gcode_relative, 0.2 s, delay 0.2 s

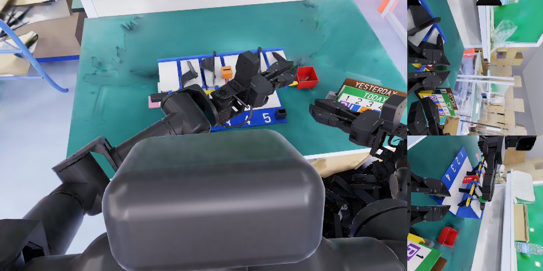R 448 -355 126, 75 56 -35, 60 -80 0, 22. L 524 -276 208, 56 -82 -14, -83 -56 2, 12. Camera 5 4 775, 50 -4 -87, -7 -100 0

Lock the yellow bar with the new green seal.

T1 G91 G1 X0.1 Y-0.4 Z0.0 A0.0 B0.0 C0.0 S23.7
T2 G91 G1 X0.8 Y-3.3 Z-2.6 A1.2 B0.2 C0.0 S0.0
